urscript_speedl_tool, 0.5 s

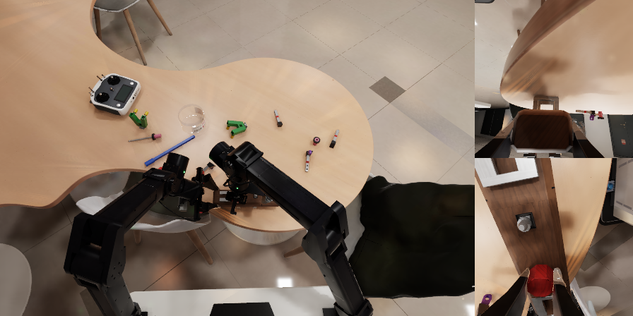R -2 800 300, -1 100 -1, -23 -2 -97, 22. L -70 828 299, 71 70 1, -1 0 100, 52. Camera 877, -1 88 48, 100 1 0

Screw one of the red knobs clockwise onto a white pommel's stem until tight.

speedl(in_tool([0.000, 0.000, 0.000, 0.00, 0.00, 0.29]), a=5) # right
rq_move(219) # right
speedl(in_tool([0.000, 0.000, 0.000, 0.00, 0.00, 0.01]), a=5) # left
rq_move(137) # left
